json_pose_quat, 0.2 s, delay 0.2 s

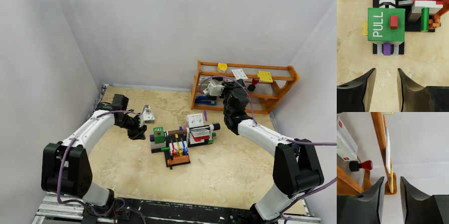R 529 -237 302, 99 -14 3, -4 -5 100, 24. L 306 192 136, 17 -69 -71, -97 -25 1, 34. Camera -83 53 819, 62 4 -79, 8 -100 2
{"right": {"position": [0.529, -0.237, 0.302], "rotation": [0.529, 0.541, 0.440, 0.484], "gripper": 0.024}, "left": {"position": [0.306, 0.192, 0.136], "rotation": [0.240, 0.731, -0.564, 0.300], "gripper": 0.034}}

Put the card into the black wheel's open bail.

{"right": {"position": [0.552, -0.236, 0.292], "rotation": [0.538, 0.527, 0.457, 0.472], "gripper": 0.026}}
